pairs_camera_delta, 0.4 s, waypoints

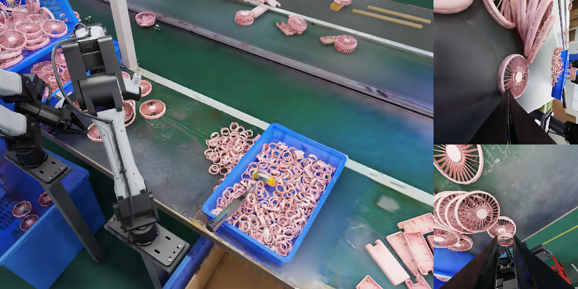R -322 -104 996, -6 67 74, 21 73 -65, 25. L -420 -45 1043, 70 37 61, 71 -31 -63, 0. Camera 775, 0 -66 -75

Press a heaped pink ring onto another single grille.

R: position x=-34 y=+13 z=+15 rotation rx=-0.6 ry=+0.6 rz=+6.2 grip=-11 | L: position x=-4 y=+5 z=+6 rotation rx=+0.2 ry=-1.8 rz=+0.9
